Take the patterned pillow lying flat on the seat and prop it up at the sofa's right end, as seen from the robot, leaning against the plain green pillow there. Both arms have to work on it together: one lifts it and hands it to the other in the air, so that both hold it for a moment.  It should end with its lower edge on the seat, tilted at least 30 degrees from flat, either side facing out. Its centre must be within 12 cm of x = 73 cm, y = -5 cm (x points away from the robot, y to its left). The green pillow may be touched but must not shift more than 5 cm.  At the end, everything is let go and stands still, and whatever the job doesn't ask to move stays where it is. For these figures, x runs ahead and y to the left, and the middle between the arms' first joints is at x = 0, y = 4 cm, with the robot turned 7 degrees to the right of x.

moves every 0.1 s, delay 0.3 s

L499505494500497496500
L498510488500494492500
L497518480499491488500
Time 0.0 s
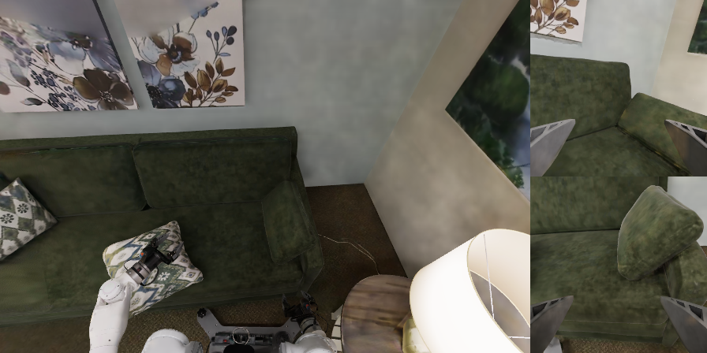C549 R536798335477551583597512519087e519736206 L403764387559506581580483443086e380746250

L496519476498489485500
L496523474498488484500
L496523474499488484500
L495524475499488484500
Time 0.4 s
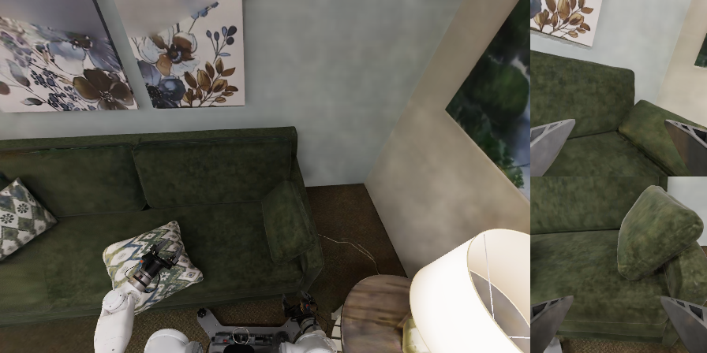C549 R536798335477551583597512519087e519736206 L402769381549498587583470453086e386749243

L496525476498488484500
L495526476498488484500
L495526476499488484500
L495528477499488484500
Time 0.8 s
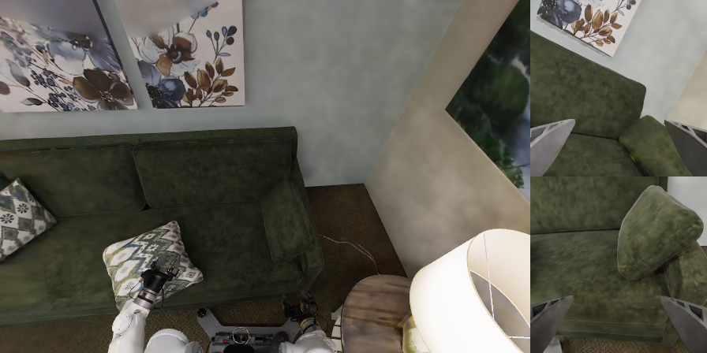C549 R536798335477551583597512519087e519736206 L399778371532491594581451467086e399753233

L495529477498488484500
L494529478498488484500
L494529478499488484500
L494530479499488484500
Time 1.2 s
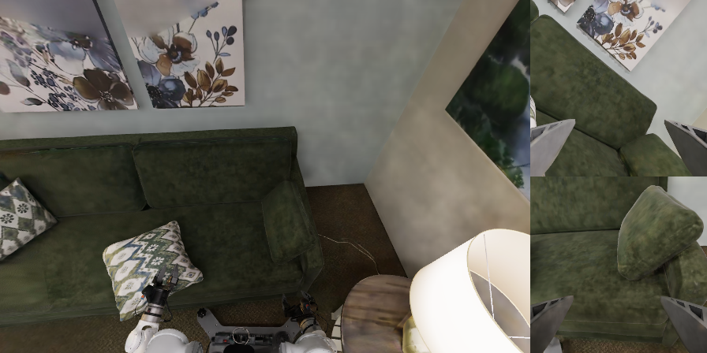C549 R536798335477551583597512519087e519736206 L396788362513487598572433482086e411756227

L493531479499488484500
L493531480499488484500
L493531481499488484500
L493532482499489484500
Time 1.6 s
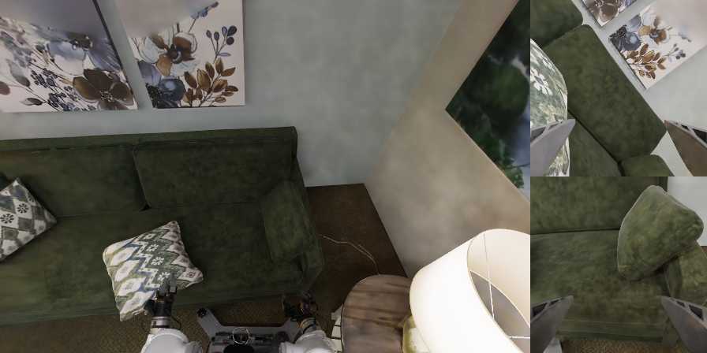C549 R536798335477551583597512519087e519736206 L393799354493488599557418494086e422758224

L493532482499489484500
L493533483499488484500
L492533483499488484500
L495520490499493490500
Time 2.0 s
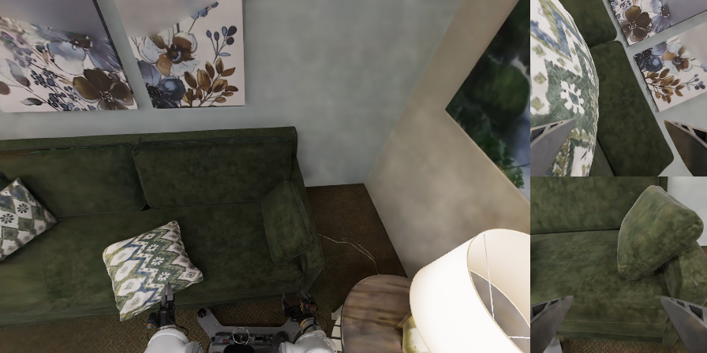C549 R536798335477551583597512519087e519736206 L389812346475493596537407503086e431759225

L494521490499493491500
L492525488500491488500
L496522490499493491500
L495518493499494492500
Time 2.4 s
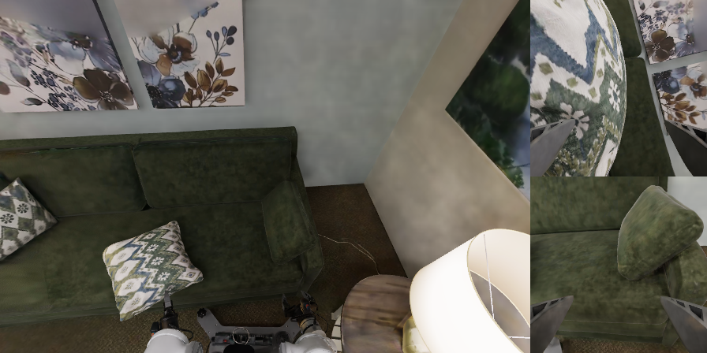C549 R536798335477551583597512519087e519736206 L386822341462500592520402508086e437761227

L493518493500494492500
L495518492500494492500
L496515494499495494500
L498510496499497496500
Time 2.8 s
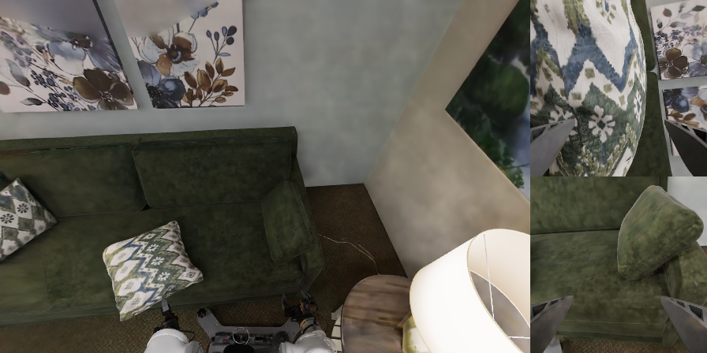C549 R536798335477551583597512519087e519736206 L384830337453507588506401511086e440762229

L498507497500498497500
L498507497500497497500
L498508497500497497500
L498508497500498496500
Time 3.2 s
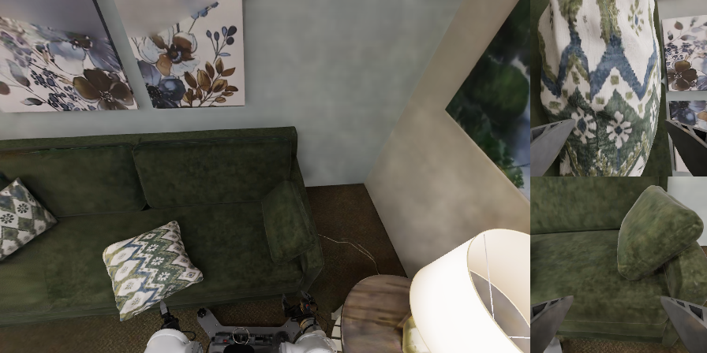C549 R536798335477551583597512519087e519736206 L382835335450511586499401512086e441763231

L498508497500498496500
L498507497500497497500
L499505498
L500502500e496500499
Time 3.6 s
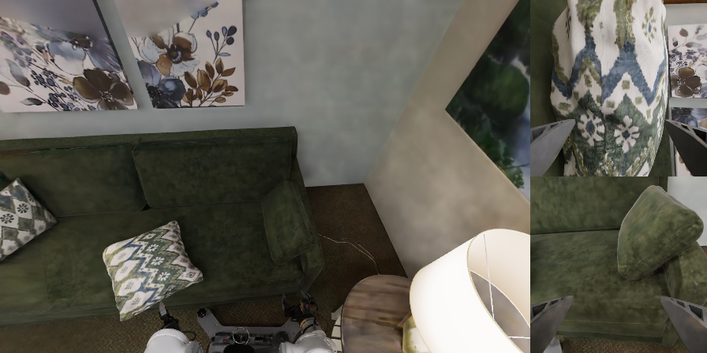C549 R536798335477551583597512519087e519736206 L381838334447513584494401512086e442763232

Le496499498
hold
hold
hold
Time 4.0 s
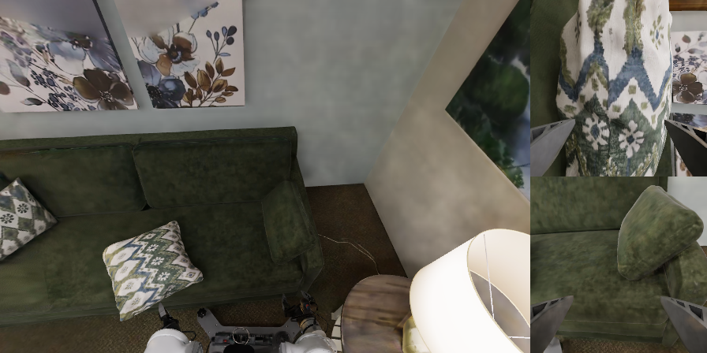C549 R536798335477551583597512519087e519736206 L381839334446514583492401511086e442763232

L496503508
L492505516499502500500
L486506526
L484506527
L488504521
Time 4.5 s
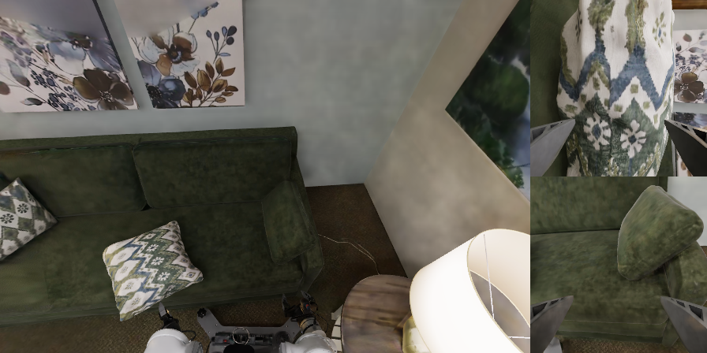C549 R536798335477551583597512519087e519736206 L380840336447515583492401512086e440765234

L490503516
L490504514
L490502514
L491502512
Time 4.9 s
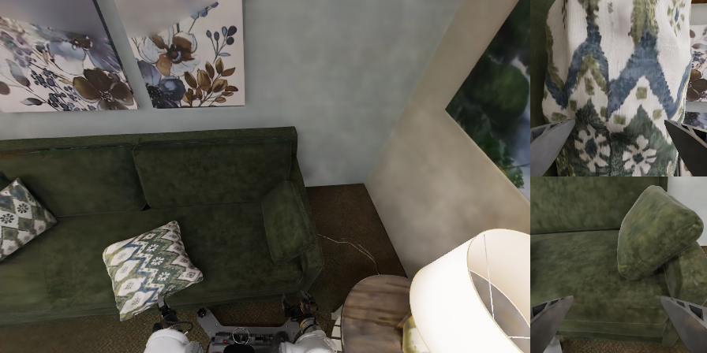C549 R536798335477551583597512519087e519736206 L376842345447515584492401513086e436768240

L494502507
L495501506
L495501506
L495501507
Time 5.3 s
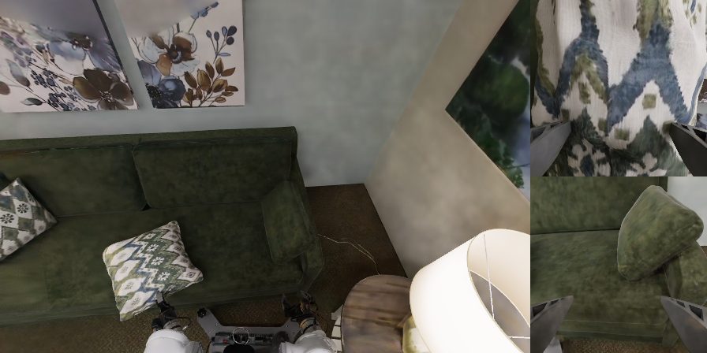C549 R536798335477551583597512519087e519736206 L373843350447514584493401512086e434769244

L495501507
L495501506
L496501505
L497501502
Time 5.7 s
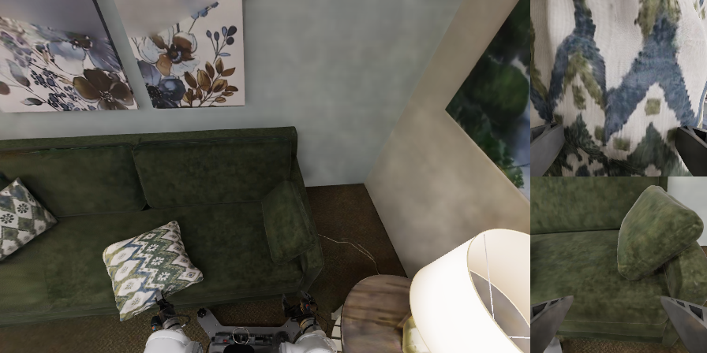C549 R536798335477551583597512519087e519736206 L371843352447515584492401513086e433770246

hold
hold
hold
hold
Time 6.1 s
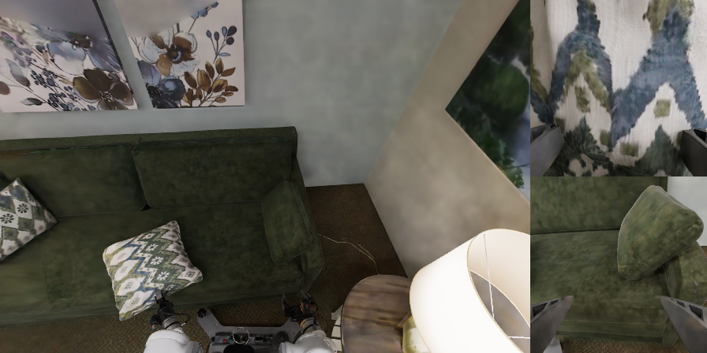C549 R536798335477551583597512519087e519736206 L371844353447515584492401513086e432770247

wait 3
L500500501500501500460
L500500500500501500460
L501500500500500500460
L502501499500500500460
L502501499500500500460
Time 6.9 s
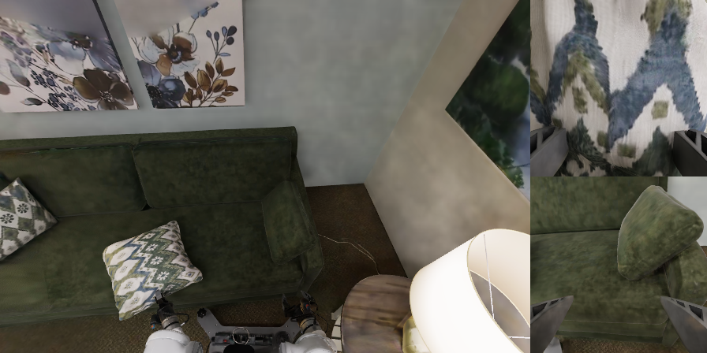C549 R536798335477551583597512519087e519736206 L370843353448514584493401512053e432770247

L501500500500500500475
L501500500500500500477
L501500500500500500477
L501500500500500500477
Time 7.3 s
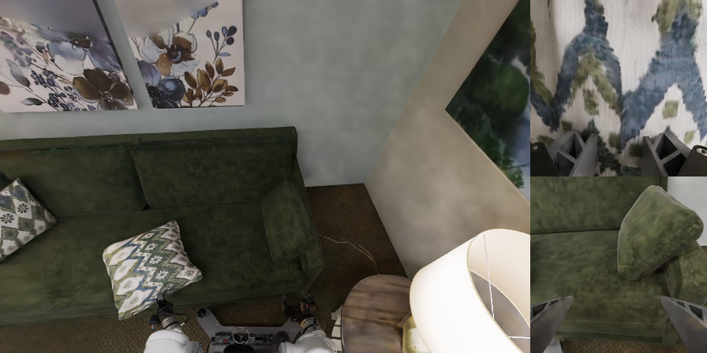C549 R536798335477551583597512519087e520737206 L370843353448515584492401512025e432770247

R495499506498499504500 L502489500501500501490
R489499512497499509500 L502478500502500501490
R486496519497499512500 L504465502504501502490
R484497520496498513500e518526517 L504457504505502503490
R487496517497498510500e516521515 L504460506506502503490
R487497516496498510500 L511464507505503502490
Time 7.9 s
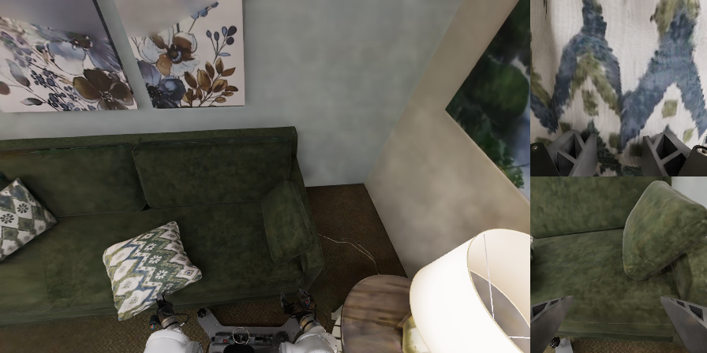C549 R532798339471552580595524519087e522742209 L371839352448515584492401513025e434769243

R484497519496498513500 L518465509505505501490
R487496518497499511500 L519467509505505501490
R488498516497499510500 L523472511505506500490
R486497517496498511500 L530477513504508499490
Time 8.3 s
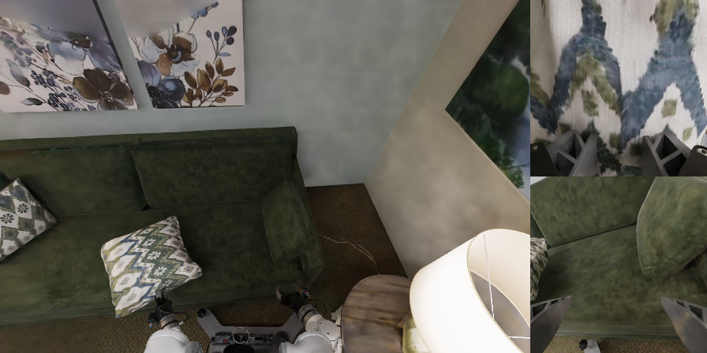C549 R526796346459550576589541520087e527751216 L374827354451510586494401508025e436766236

R487497517496498511500 L532478514504509499490
R486497518497499512500 L532479514504509499490
R485498518496499512500 L533481514504509498490
R486498517496499511500e507513522 L533482514503509498490
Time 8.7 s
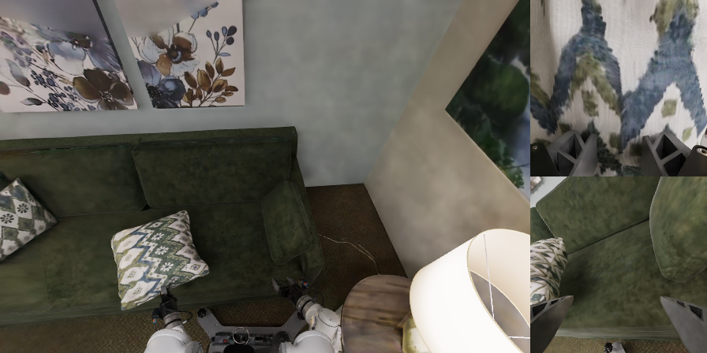C549 R521795352451548573581555519087e529758226 L385820357460508591492400505025e437764232

R486496518496498512500e508511522 L533481514504509499490
R486499517495498512500 L533481515504509499490
R486498517496499511500 L533482515504509498490
R486500515496498511500 L533481514504509498490
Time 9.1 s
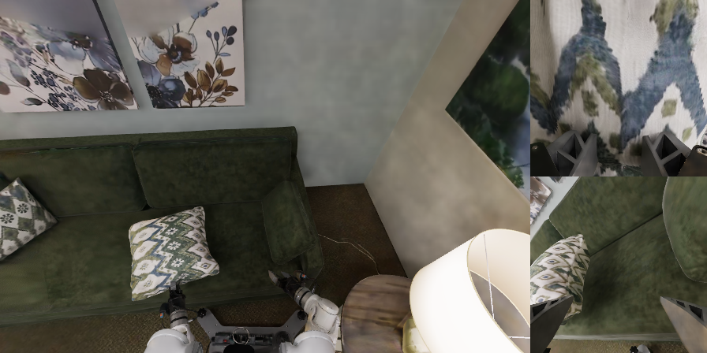C549 R515795359441542569570569517087e533764234 L397816361471508595490401505025e437763230

R484499516496498512500 L534481514504509498490
R486500516496498511500 L533482514504509498490
R485499516495498511500e519503520 L533481514504509498490
R486499517495498512500e517503521 L534481515504509498490
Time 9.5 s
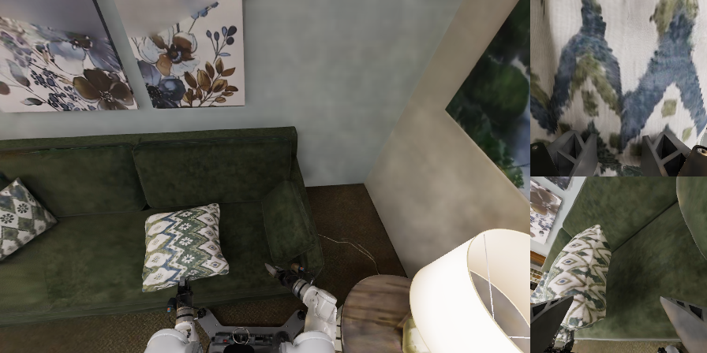C549 R510793366434535566556581514087e541766242 L410813366483507598486401505025e436762229

R486499516496498511500 L534480515504509498490
R487500515496499510500 L532480515505509498490
R488499514496499510500 L528481513505508498490
R489499512496499509500e510501516 L525482512504506498490
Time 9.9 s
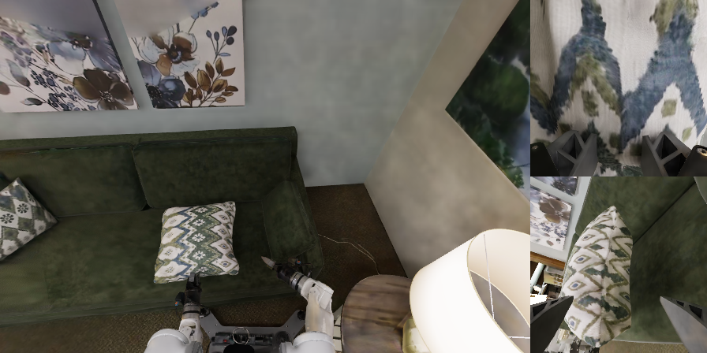C549 R504792373427527562542590510087e546768250 L423809370495506600484401505025e435762229

R492500510497499506500e513499513 L521485510503505498490
R494501506498499503500 L514485508504504499490
R495501505499499503500 L512485507504503499490
R496500505499499504500e513497507 L511486506503502499490
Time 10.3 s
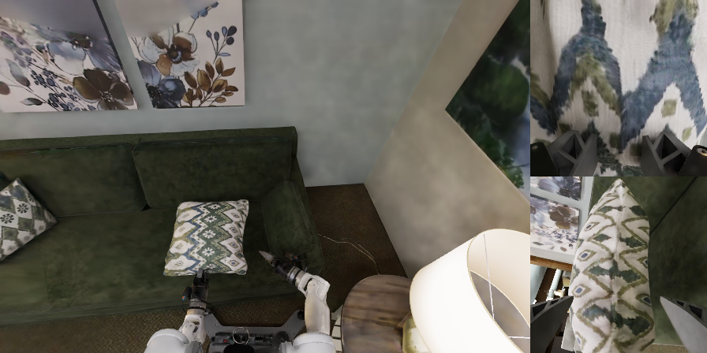C549 R500791378423520561530595506087e548769256 L433807373504504600481402505025e434763231

R496499505499499504500e517496506 L512487506503503499490
R497501503499499502500 L510486506503503499490
R496501503499500502500 L508487506503502499490
R497500504499500502500e514496505 L508487506503502499490
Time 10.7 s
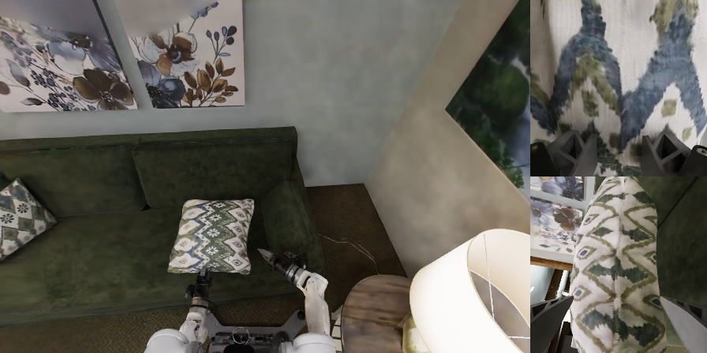C549 R499791380421517559525597505087e552768259 L437806374508504600481402505025e434764231

R496499504499500503500e519494506 L509487506504502499490
R498501502 L508487505504502499490
R497501500 L505488504503501499490
L503489503
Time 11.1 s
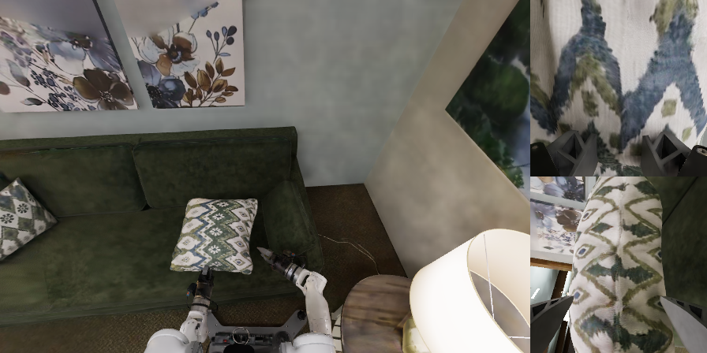C549 R498791382421515559522597504087e556767260 L439805375510503599480402505025e434764232

Re505498501 L502489503
Re505498502 L502489503503500499490
L502490502503500499490
L501492502
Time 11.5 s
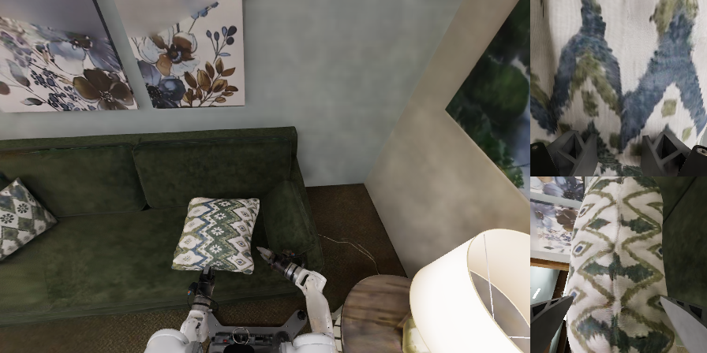C549 R497791382421515559521598504087e558766261 L440804376511503599480402505025e434764232

L501493502
L501493502
L501493502
L501493502
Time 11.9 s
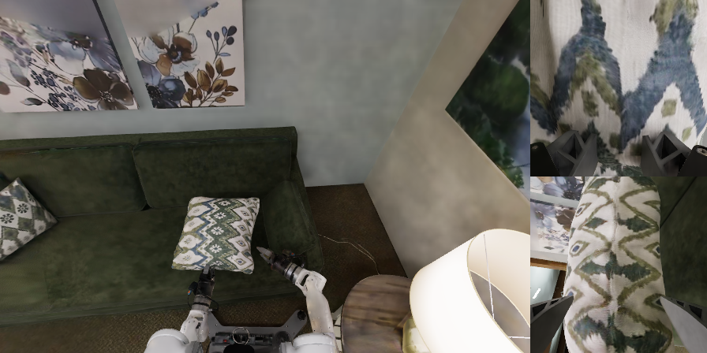C549 R497791382421515559522598504087e559766261 L440803376511502599480402504025e434764232

L501493502
L501493502
L501494501
L501496501
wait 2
R492500506500499500500
R483499513501498499500
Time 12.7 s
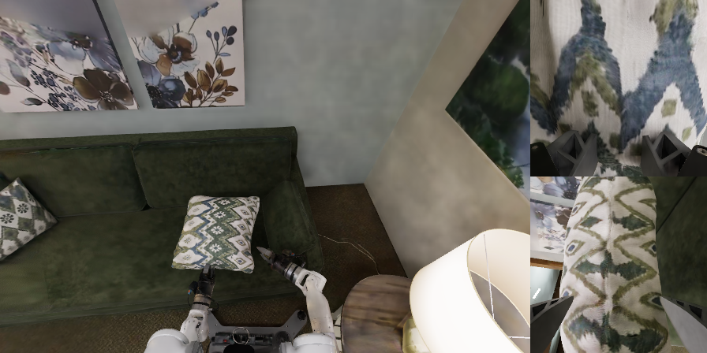C549 R497791382421515559522598504087e559766263 L440802376511501599479402503025e434764233

R474499519502498498500e500500523
R472500520502498498500e501498525
R478501514
R482502512
R483503511
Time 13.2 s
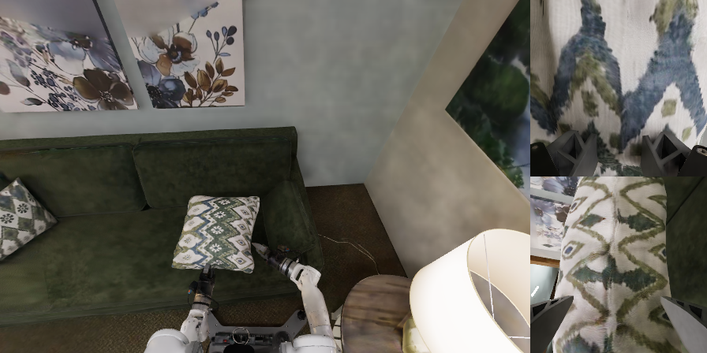C549 R488790389420516557524597507087e558766269 L440802376511501599479402503025e434764233

R484503509501500500500e499498513
R487503508e502497512
R491504504
R493502504
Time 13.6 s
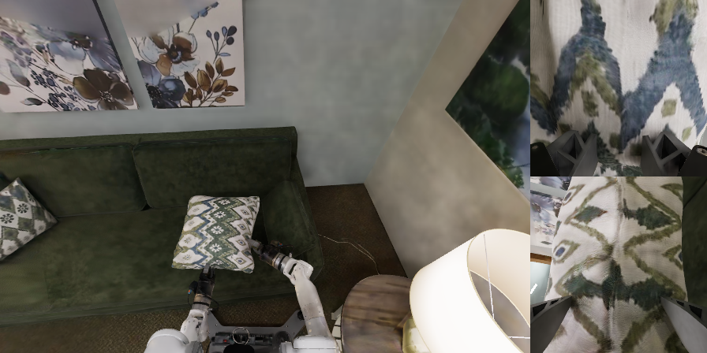C549 R482791394420515558524597508087e556766275 L440802376511501599479402503025e434764233

R493502504
R493501504
R494502503
R494502503e501498506
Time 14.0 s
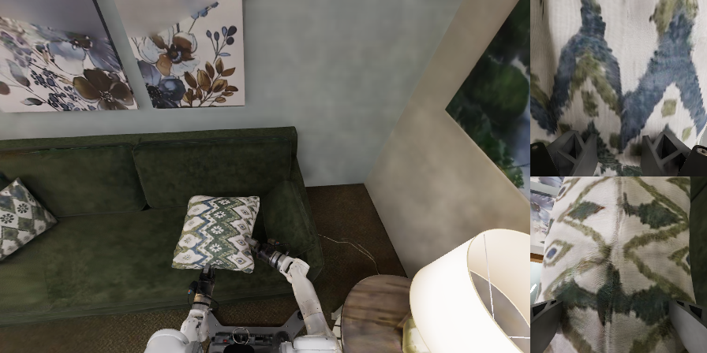C549 R479792396419515557524597508087e556766278 L440802376511500599479402503025e434764233

R493502503e502498507
R496501502
R498501500
R499501499
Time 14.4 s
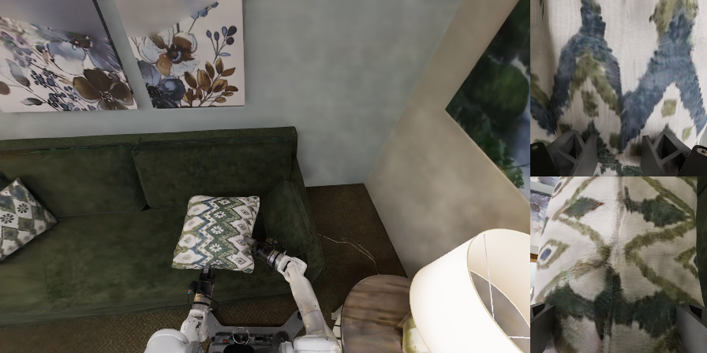C549 R477792397420515557524597508087e556766280 L440802376511500599479402503025e434764233

R499501499
R499501499
R499501499
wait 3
R499501499500499499460
R499501499500499499460
R500502500500500500460
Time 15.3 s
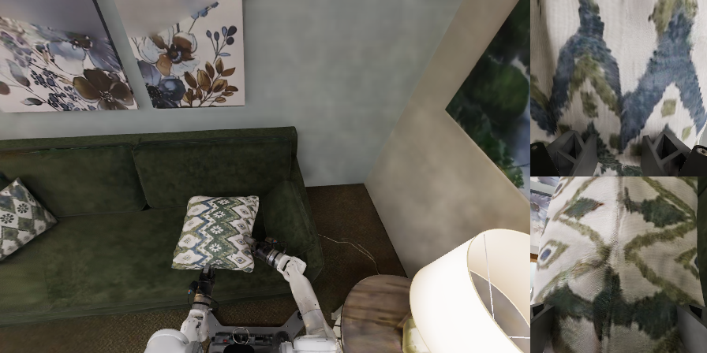C549 R476792398420515557524597508087e556765281 L440802376511500599479402503025e434764233

R501502500500500500460
R501500501500500500460
R501501501500501499474
R501501501500501499475
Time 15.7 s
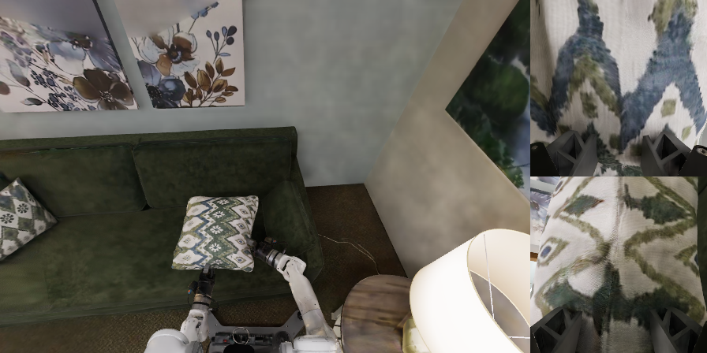C549 R476792397419515557523597508027e556765281 L440802376511501599479402503025e434764233

R501501500500500500475
hold
hold
hold
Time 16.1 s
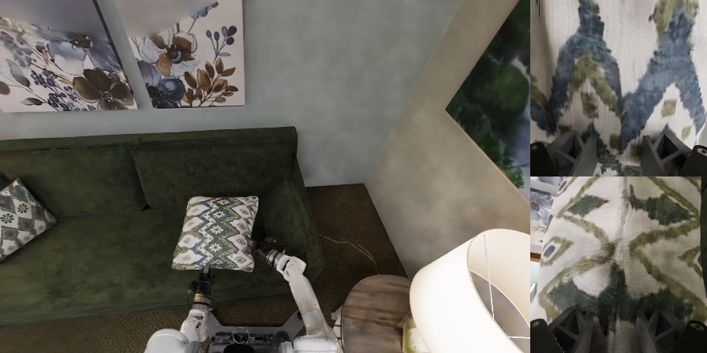C549 R476792397419515557524597508026e556765281 L440802376511501599479402503025e434764233

hold
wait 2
L500500500500500500540
L500500500500500500540
L500503499499500501540
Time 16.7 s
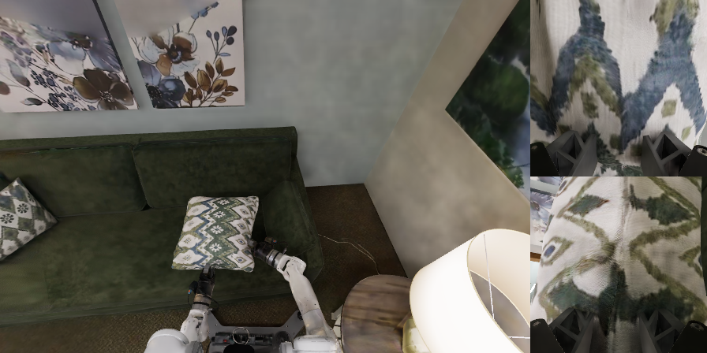C549 R476792397419515557524597508026e556765281 L440802376511501599479402503025e434764233

R498495500 L500506499499500501534
R498493501 L499507498498500501520
R500493503 L499510498497500501508
R500493503 L499511497497500501500
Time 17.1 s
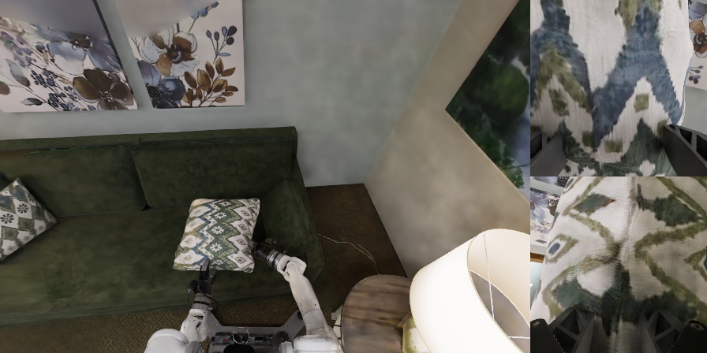C549 R476795397419517556526596507026e556765281 L441799377511497599479402500078e434764233

R500494502 L499512497497500501500
R500494502 L499512497497500501500
R500494502 L497512484497500501500
R500495502 L496512471497500501500
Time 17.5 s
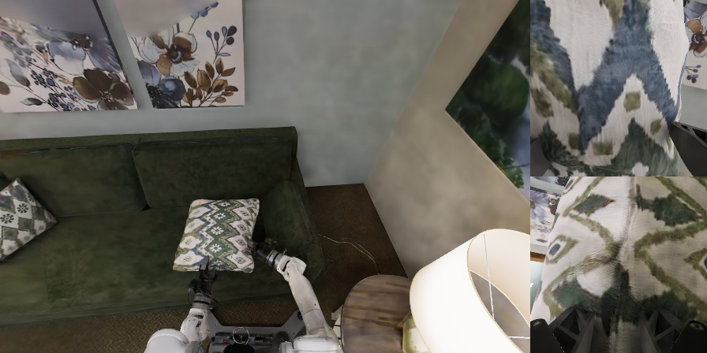C549 R476794397419517556525596508026e556765281 L441798377511497599479402500086e434764231

R500496502 L494513462496500501500
R500496502 L492512460496500501500
R500496502 L492511461496499501500
R506494509499500497490 L487506465496499501500
R513491515499500494490 L482499467497500501500
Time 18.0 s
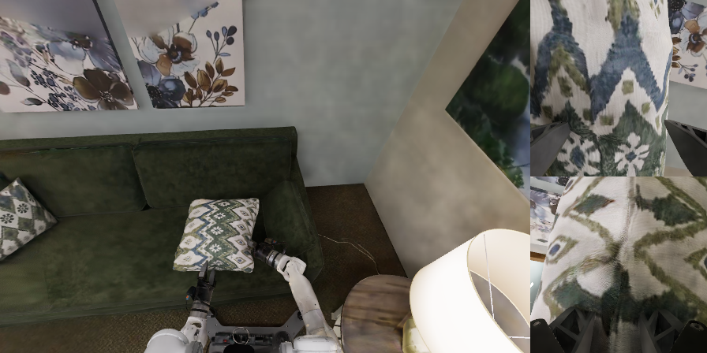C549 R476794397419517556525596508026e556765281 L440798366512497599479402499086e433759225

R516488518500500493490 L479496470497500501500
R520486523499500492490 L478495473496500502500
R523487525498499489490e515485526 L476491476497500502500
R526486529499500489490e518481528 L475491477497499501500
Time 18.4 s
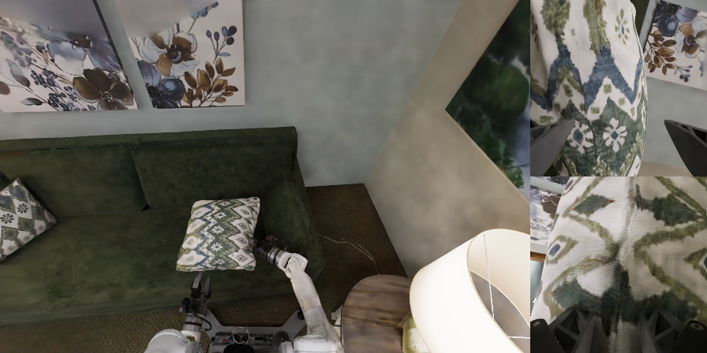C549 R480793401420524555532595506026e558763285 L434794354512497599478402500086e431751216

R526487528499500488490 L479495480497499501500
R524489525497499488490 L483497483497500502500
R525487527498499488490 L484499485497500502500
R526486529498500488490e512471532 L489504490497500501500
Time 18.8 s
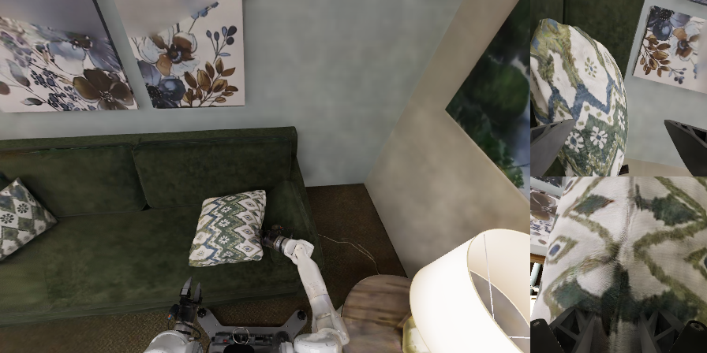C549 R489789410424538553547588503026e563757295 L426787347511497599478402500086e428744210

R526487528498500488490e513467533 L495509494496500501500
R528489527498499488490 L498510496497500501500
R528491528497499488490 L497510496497499501500
R527492530497500487490 L497511496497499501500
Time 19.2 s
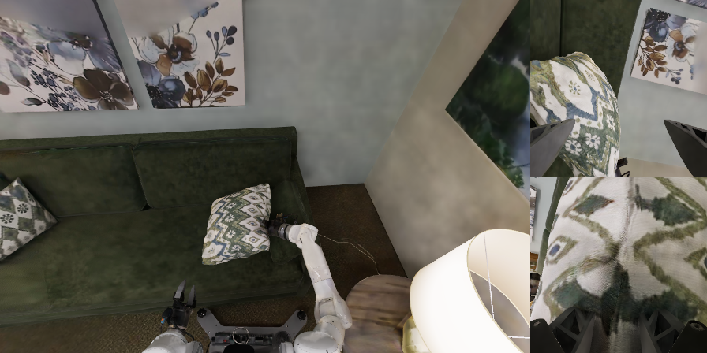C549 R498785419431553549561579500026e565748307 L423784344512497599478402500086e426740207

R525492527498500488490e497464528 L497511497497499501500
R518504518499500492490e501473518 L498511497497500501500
R513515511500501495490 L498511496496500501500
R511521507499501495490 L498511496497500501500
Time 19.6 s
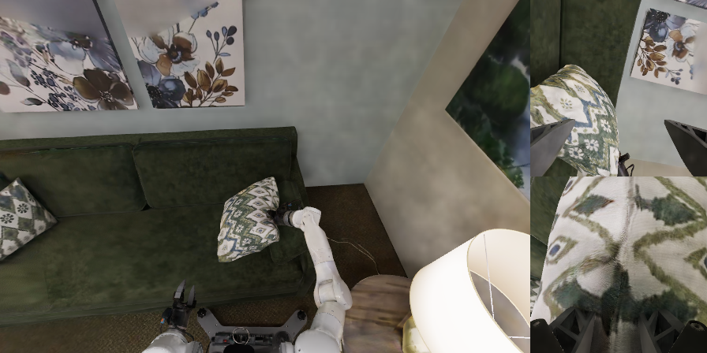C549 R507782429440566545574567499026e564738317 L422784344511497599478402499086e426740207

R507515506499501496490 L497510496497500501500
R504505506e502489505 L497511497497500501500
R504504504e505489503 L497511497497499501500
R506506503 L497511497497499501500
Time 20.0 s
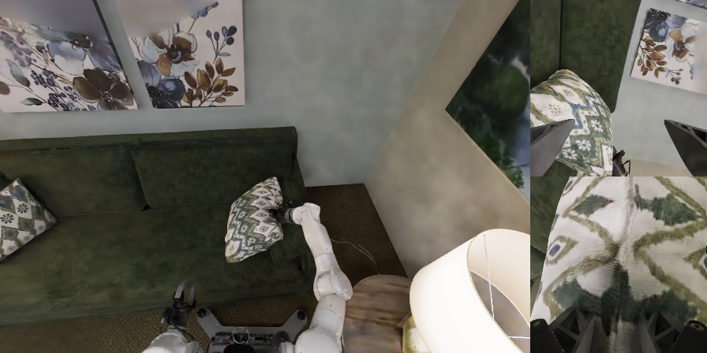C549 R511789431444571544578563498026e564732322 L423784343512497599478402500086e426740207

R507508503 L498511497497500501500
R505506503 L498511497497500501500
R503505503501501499490 L498510497497500501500
R502506503e501493503 L497510497497499501500
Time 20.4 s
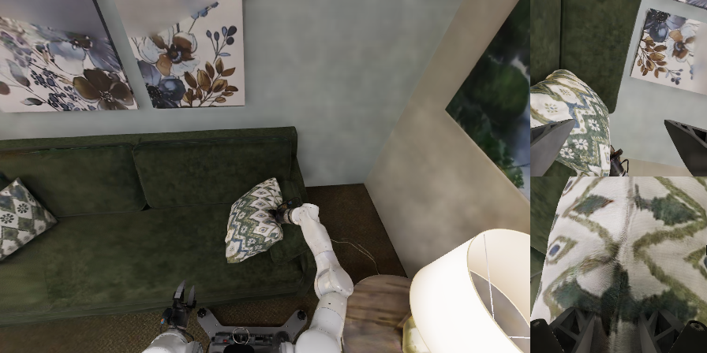C549 R511791432445571544578562498026e564730323 L422784344512497599478402500086e426740207

R503505502e502491504 L497510497497499501500
R505500503 L498510497497500501500
R507499504 L498511496497500501500
R505498504 L498511496497500501500
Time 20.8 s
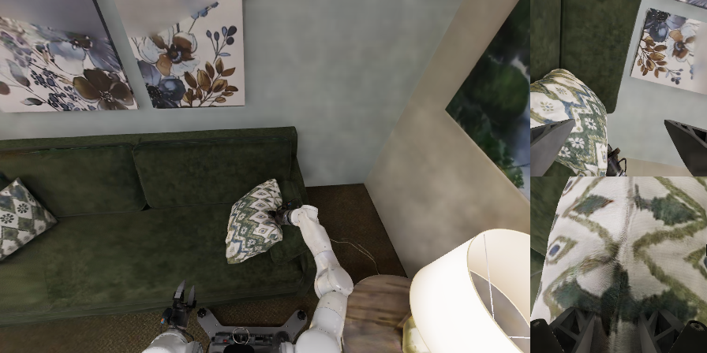C549 R510794431445571544578562498026e564729323 L422784344511497599478402499086e426740207

R505497504 L498511497496500501500
R505498504 L498511497496500501500
R505498504 L497510496497499501500
R505498503 L497510496497499501500
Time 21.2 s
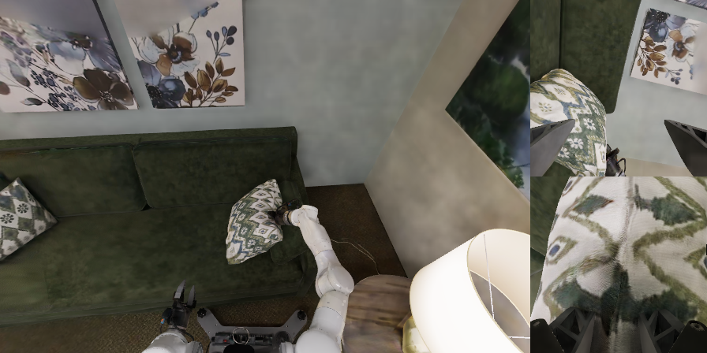C549 R510794432445571544579562498026e564728323 L423784344512497599478402500086e426740207

R504498503 L497511496497500501500
R504498503 L498511496497500501500
R505498504 L497511496497500502500
R505498504 L497511497497499502500
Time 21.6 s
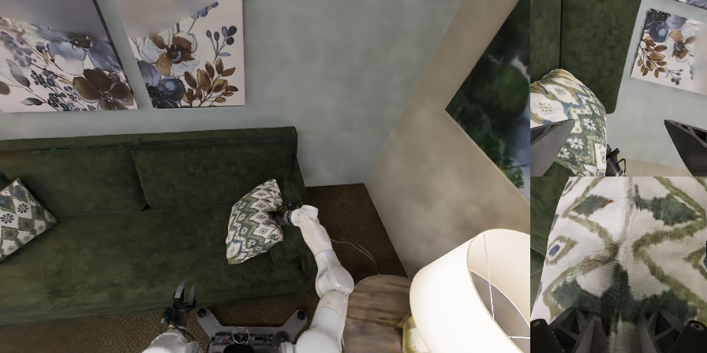C549 R510794432445571544579562499026e564728323 L423784344512497599478402500086e427740207

R505498503 L497511497497499501500
R504498503 L497511497497499501500
R504498503 L497511497497500501500
R505498503500501499540 L498511497497500501500
